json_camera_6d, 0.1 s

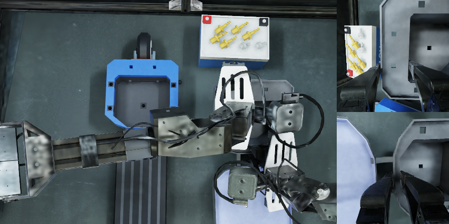R 170 80 816, -35 -27 90, -1 -96 -29, 11. L 138 -40 785, 31 -33 89, 7 94 32, 44. Camera 883, -1 -19 -98
{"right": {"position": [0.170, 0.080, 0.816], "rotation": [-0.937, 0.107, -0.334, -0.007, -0.958, -0.286], "gripper": 0.011}, "left": {"position": [0.138, -0.040, 0.785], "rotation": [0.947, 0.042, -0.319, 0.066, 0.945, 0.321], "gripper": 0.044}}

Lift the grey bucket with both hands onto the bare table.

{"right": {"position": [0.181, 0.085, 0.836], "rotation": [-0.951, 0.160, -0.263, -0.075, -0.949, -0.305], "gripper": 0.000}, "left": {"position": [0.136, -0.035, 0.794], "rotation": [0.951, 0.031, -0.309, 0.072, 0.946, 0.316], "gripper": 0.030}}
